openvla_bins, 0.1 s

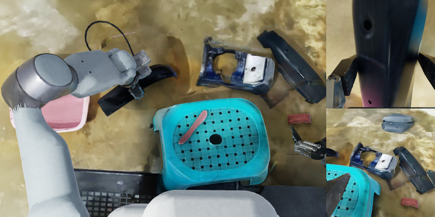R 387 34 1072, -20 -65 73, 96 -26 3, 101. L -105 -74 1439, 7 15 99, 58 80 -16, 73. Camera 1444, 0 -21 -98

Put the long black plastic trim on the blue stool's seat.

128 128 128 128 128 128 255 130 125 108 132 129 123 80
